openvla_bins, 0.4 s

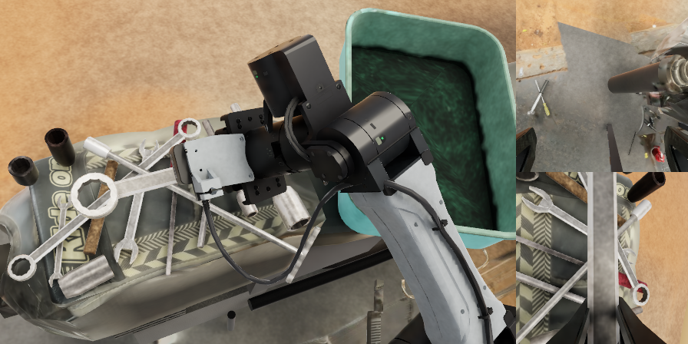R -61 -7 594, -71 15 69, -25 -97 -5, 20. L -484 137 518, -24 1 97, 96 -16 24, 98. Camera 752, 13 -46 -88

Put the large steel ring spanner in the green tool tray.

167 112 145 120 144 158 1 128 128 128 128 128 128 255
